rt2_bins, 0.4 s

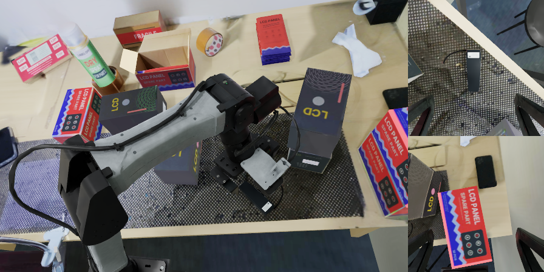R 279 -363 307, 45 -1 -89, -2 -100 1, 98. L 219 6 133, -23 -19 -95, -73 68 5, 97. Camera 11 -10 705, 47 20 -86, 9 -98 -18

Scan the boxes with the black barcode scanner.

1 128 128 128 128 128 128 0 128 128 128 128 128 128 1
